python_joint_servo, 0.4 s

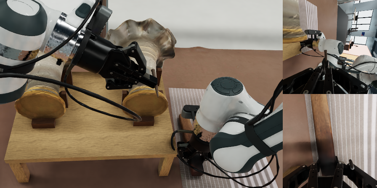R joints 3 21 22 -140 -24 158 51, 421 -298 18, 1 -2 -100, -8 -100 2, 42. L joints -42 17 -5 -102 -81 134 13, 423 -118 373, -15 -90 -42, 1 -43 90, 6. Camera -13 -26 812, 67 -11 -74, -7 -99 9
right.servo_j([0.047, 0.358, 0.387, -2.436, -0.413, 2.760, 0.883])
right.gripper.move(0.042)
left.servo_j([-0.736, 0.304, -0.087, -1.784, -1.408, 2.337, 0.231])
left.gripper.move(0.006)

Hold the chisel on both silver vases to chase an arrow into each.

right.servo_j([0.048, 0.360, 0.385, -2.433, -0.416, 2.761, 0.885])
right.gripper.move(0.002)
left.servo_j([-0.735, 0.301, -0.090, -1.788, -1.412, 2.343, 0.233])
left.gripper.move(0.000)
